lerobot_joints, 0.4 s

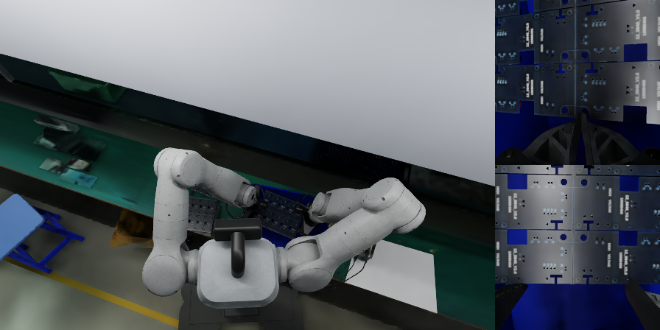R joints -113 50 66 -136 72 9 9, 228 -277 149, 9 18 -98, 91 -43 0, 82. L joints 146 96 -128 -114 -85 15 0, 312 -87 148, 16 -29 -94, -88 40 -27, 5. Camera -125 -15 1321, 48 -2 -88, -3 -100 1
{"right_j1.pos": -113.4, "right_j2.pos": 50.4, "right_j3.pos": 65.9, "right_j4.pos": -135.9, "right_j5.pos": 72.3, "right_j6.pos": 8.7, "right_j7.pos": 8.9, "right_grip.pos": 100, "left_j1.pos": 145.5, "left_j2.pos": 95.6, "left_j3.pos": -128.0, "left_j4.pos": -113.6, "left_j5.pos": -85.4, "left_j6.pos": 15.2, "left_j7.pos": -0.3, "left_grip.pos": 6}

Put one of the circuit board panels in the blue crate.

{"right_j1.pos": -117.1, "right_j2.pos": 46.2, "right_j3.pos": 65.2, "right_j4.pos": -133.5, "right_j5.pos": 68.1, "right_j6.pos": 7.1, "right_j7.pos": 7.3, "right_grip.pos": 100, "left_j1.pos": 150.7, "left_j2.pos": 98.5, "left_j3.pos": -129.7, "left_j4.pos": -111.0, "left_j5.pos": -86.1, "left_j6.pos": 16.9, "left_j7.pos": 2.8, "left_grip.pos": 4}
